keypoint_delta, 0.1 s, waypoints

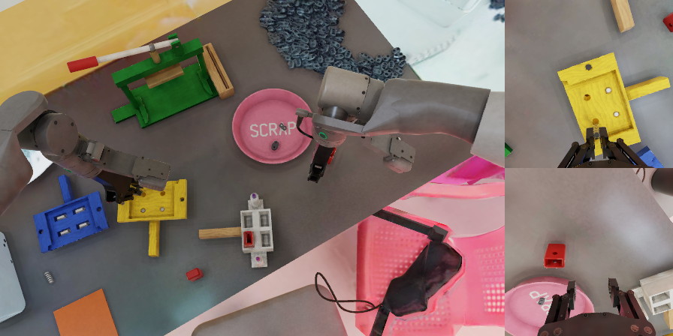R 78 781 270, -9 99 -5, -26 -7 -96, 41. L -262 780 226, 24 97 -5, -21 0 -98, 7. Camera 855, -5 95 32, 100 6 0

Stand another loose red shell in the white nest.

R510500517516498509504502503 L500500500502500507498500493
